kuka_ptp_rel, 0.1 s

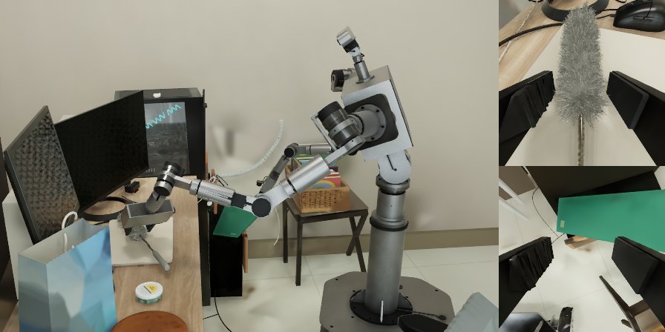R joints 118 -89 -58 -77 10 53 -9, 615 -424 -220, 50 -3 -87, -2 -100 2, 72. L joints 19 57 -104 -50 -52 75 55, 839 483 46, 51 -49 -71, -75 -66 -8, 62. Base. Camera 163 1961 839, 19 -92 -34, -98 -20 0

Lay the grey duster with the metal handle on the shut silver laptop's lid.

L: PTP_REL {A1 0.10, A2 -0.19, A3 -0.07, A4 -1.19, A5 -0.28, A6 1.02, A7 -0.82}
L: GRIP(65.6)
